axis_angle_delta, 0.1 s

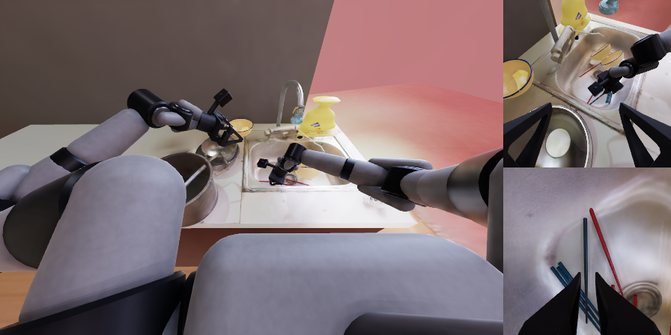R 499 -46 -101, 12 25 -96, 91 -42 0, 19. L 501 120 184, 38 -72 -57, -88 -47 0, 89. Base. Camera 63 60 459, 69 0 -72, 0 -100 0

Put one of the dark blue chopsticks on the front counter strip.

right position: 0.1 0.1 -0.4; rotation: 0.49 -0.72 0.49 0.2; gripper: 1.9
left position: 0.0 0.0 0.0
base: 0.0 0.0 0.0
